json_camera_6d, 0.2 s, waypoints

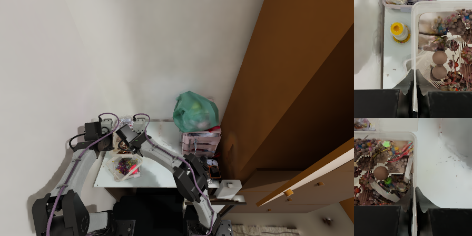R -193 133 833, -5 -13 99, 100 -2 5, 3. L -357 145 816, -6 -3 100, 100 -2 6, 3. Camera 866, 2 -69 -73
{"right": {"position": [-0.193, 0.133, 0.833], "rotation": [-0.010, -0.991, -0.135, 0.998, -0.018, 0.052], "gripper": 0.003}, "left": {"position": [-0.357, 0.145, 0.816], "rotation": [-0.016, -0.999, -0.032, 0.998, -0.018, 0.059], "gripper": 0.003}}

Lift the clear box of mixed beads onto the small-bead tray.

{"right": {"position": [-0.202, 0.176, 0.802], "rotation": [0.001, -0.993, -0.122, 1.000, 0.000, 0.007], "gripper": 0.000}, "left": {"position": [-0.369, 0.186, 0.790], "rotation": [0.005, -1.000, -0.001, 1.000, 0.005, 0.021], "gripper": 0.000}}
